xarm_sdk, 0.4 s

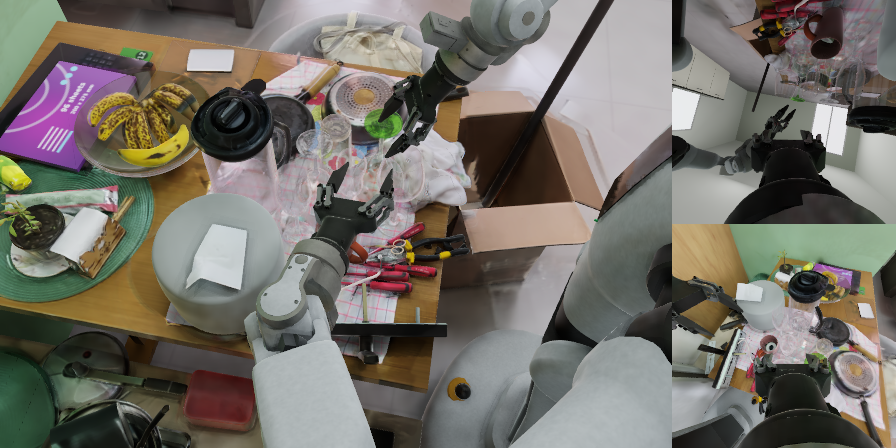R 448 -81 258, 43 32 -85, 60 -80 0, 77. L 412 42 328, 17 -97 -17, 96 20 -20, 70. Camera 178 520 1040, 27 -44 -85, -86 -52 0
right.set_servo_cartesian([447.8, -81.0, 258.3, 179.7, -32.2, 37.2])
right.set_gripper_position(646)
left.set_servo_cartesian([412.2, 42.3, 328.4, -130.7, 74.9, 150.1])
left.set_gripper_position(582)

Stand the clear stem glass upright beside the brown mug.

finish()
